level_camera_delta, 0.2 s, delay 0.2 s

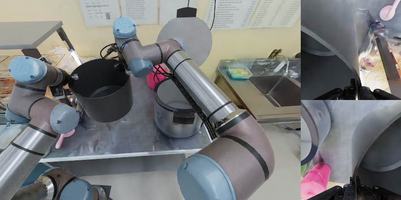R -123 418 614, -12 87 47, -96 0 -26, 5. L -405 418 539, -18 68 71, -97 0 -25, 5. Camera 916, 0 72 69, 100 0 0

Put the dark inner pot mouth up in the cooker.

R508466505512500503495 L507465504500500500495
